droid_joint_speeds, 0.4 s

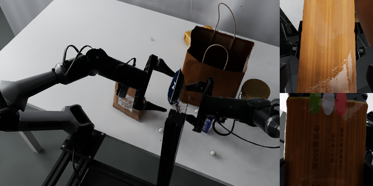R joints 37 78 -36 90 46 34, 165 17 209, 4 92 -38, -92 -11 -37, 78. L joints -32 45 -35 -61 44 -86, 136 61 270, 26 -86 -45, 93 9 36, 100. Camera -323 -75 933, 52 25 -82, 43 -90 -1

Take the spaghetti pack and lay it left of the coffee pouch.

[0.00, 0.00, 0.00, 0.00, 0.00, 0.00, 0.63, -0.24, 0.15, 0.05, -0.17, -0.31, 0.12, 0.00]
